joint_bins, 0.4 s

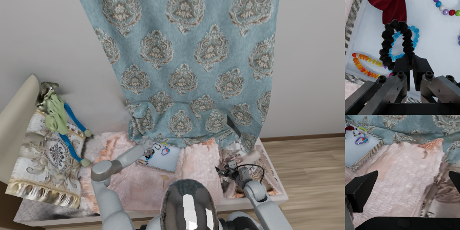R joints -105 43 56 128 47 -34 -8, 413 -315 275, 77 25 -58, 30 -95 -2, 98. L joints -9 -62 70 -62 -129 33 -44, 625 184 71, 27 0 -96, 8 -100 3, 8. Camera -69 42 1345, 66 -4 -75, -7 -100 0

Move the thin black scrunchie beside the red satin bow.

128 128 128 128 128 128 128 255 118 132 146 133 123 130 144 3
